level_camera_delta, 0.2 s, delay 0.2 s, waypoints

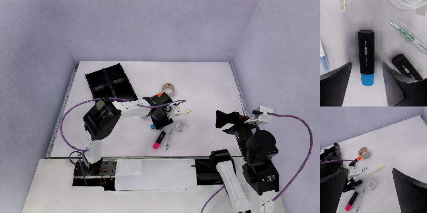R 281 605 325, -7 9 99, 93 38 3, 82. L 17 919 426, 35 93 12, 34 0 -94, 55. Camera 942, 2 86 51, 100 -2 0

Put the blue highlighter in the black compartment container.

R500500500 L498513500500498500499
